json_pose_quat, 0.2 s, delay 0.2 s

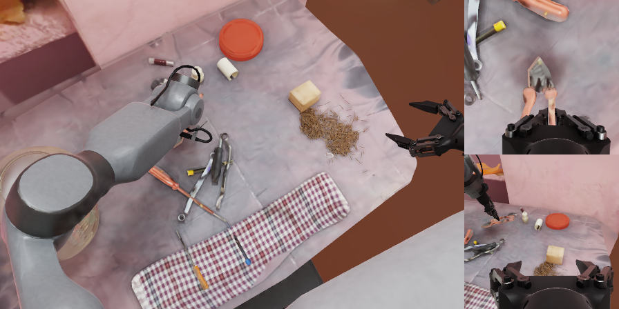R 301 -448 257, 75 33 -56, 40 -92 -1, 89. L 613 -56 57, 34 -4 -94, 65 73 21, 13. Camera 124 30 1110, 29 -15 -95, -45 -89 0
{"right": {"position": [0.301, -0.448, 0.257], "rotation": [0.098, -0.866, -0.179, -0.456], "gripper": 0.089}, "left": {"position": [0.613, -0.056, 0.057], "rotation": [0.167, 0.365, 0.915, 0.046], "gripper": 0.013}}

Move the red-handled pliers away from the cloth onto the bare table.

{"left": {"position": [0.616, -0.054, 0.019], "rotation": [0.163, 0.362, 0.917, 0.043], "gripper": 0.000}}
